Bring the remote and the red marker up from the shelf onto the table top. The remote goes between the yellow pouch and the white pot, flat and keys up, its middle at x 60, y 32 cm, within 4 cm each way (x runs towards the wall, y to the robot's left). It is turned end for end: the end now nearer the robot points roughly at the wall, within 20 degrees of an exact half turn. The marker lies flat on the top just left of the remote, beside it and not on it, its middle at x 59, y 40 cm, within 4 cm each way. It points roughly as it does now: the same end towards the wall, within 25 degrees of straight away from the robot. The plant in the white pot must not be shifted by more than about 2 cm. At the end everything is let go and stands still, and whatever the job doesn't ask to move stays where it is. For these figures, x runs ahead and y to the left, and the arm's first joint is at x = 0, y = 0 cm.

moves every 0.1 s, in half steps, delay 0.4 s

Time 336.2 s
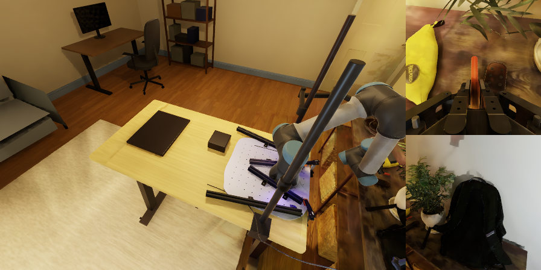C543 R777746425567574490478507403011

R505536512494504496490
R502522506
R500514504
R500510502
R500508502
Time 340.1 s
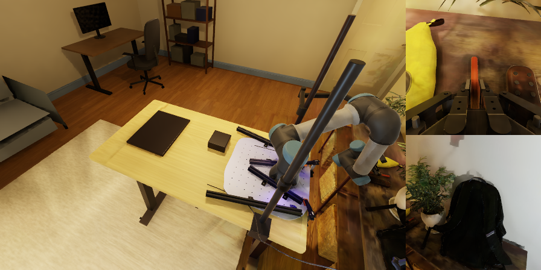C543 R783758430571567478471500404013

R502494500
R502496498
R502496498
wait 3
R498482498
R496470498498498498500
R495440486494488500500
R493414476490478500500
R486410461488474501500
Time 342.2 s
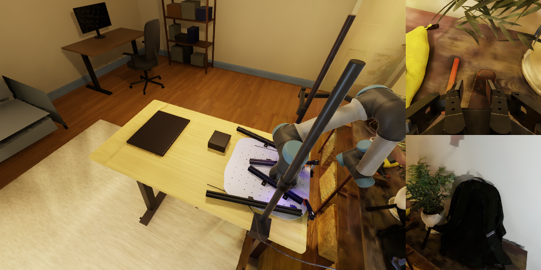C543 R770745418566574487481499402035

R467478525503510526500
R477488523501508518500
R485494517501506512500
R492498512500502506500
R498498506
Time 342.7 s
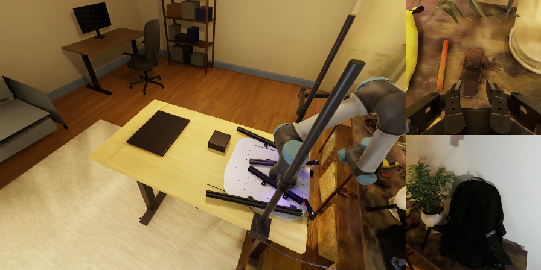C543 R761742417553584486473501404035

R500498504
hold
hold
hold
hold
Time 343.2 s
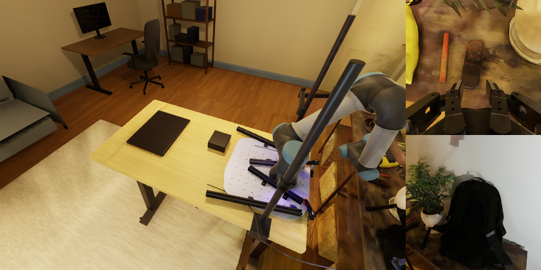C543 R758742419548586486471500404035

hold
hold
hold
hold
hold
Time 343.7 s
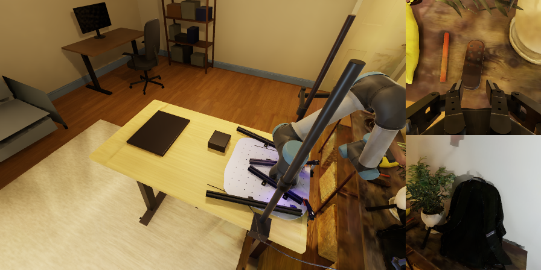C543 R758741419548586486472500404035

hold
hold
hold
hold
hold
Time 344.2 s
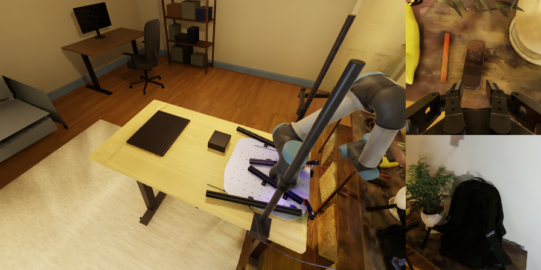C543 R759741419548586485472500404035

done
